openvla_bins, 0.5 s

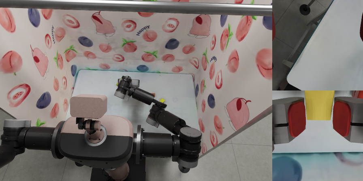R -44 -36 1405, 2 7 100, -100 -8 3, 28. L -625 28 1007, 8 -6 99, 83 -55 -10, 106. Camera 1231, 0 -53 -85

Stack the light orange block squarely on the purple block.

129 129 131 128 128 128 68 128 128 128 128 128 128 255
